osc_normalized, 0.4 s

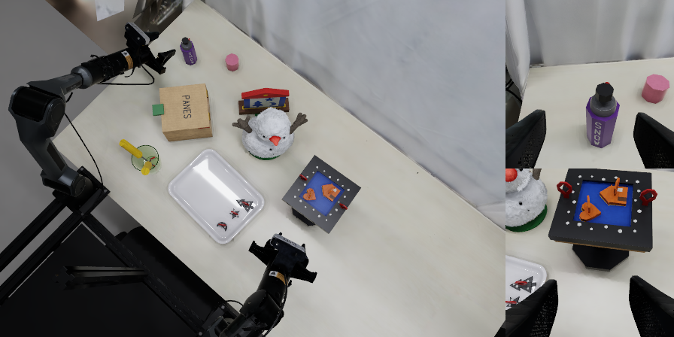R 279 -269 251, 68 19 -71, 26 -97 0, 55. L 483 405 153, 89 -6 -46, -9 -99 -5, 70. Camera 170 -243 1273, 18 16 -97, 67 -74 0

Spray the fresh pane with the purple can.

[0.000, 0.000, 0.000, 0.000, 0.000, 0.000, -0.11, 0.025, 0.069, -0.220, -0.050, -0.065, -0.193, -0.41]
